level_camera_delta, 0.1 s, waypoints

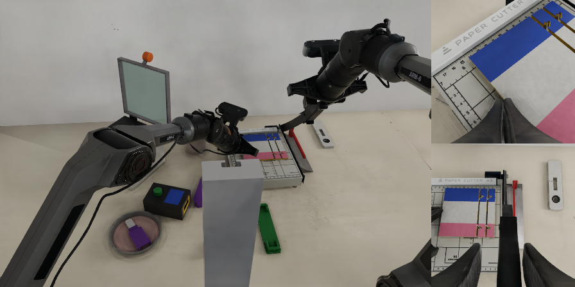R 226 396 658, -8 82 57, 99 2 10, 34. L 63 591 735, 39 73 57, 82 0 -57, 0. Camera 603, 0 62 79, 100 0 0

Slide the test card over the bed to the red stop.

R506522486490500497501 L536501503507504495500
